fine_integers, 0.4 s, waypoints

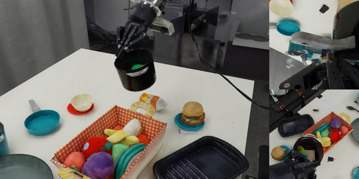R 634 -277 240, 24 68 -69, -93 37 3, 6. Camera 298 379 556, 35 -78 -52, -91 -40 0
63413,-27671,23990,-13484,20081,6160,571

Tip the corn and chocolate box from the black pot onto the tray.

57110,-27451,24252,-14860,21260,4973,80
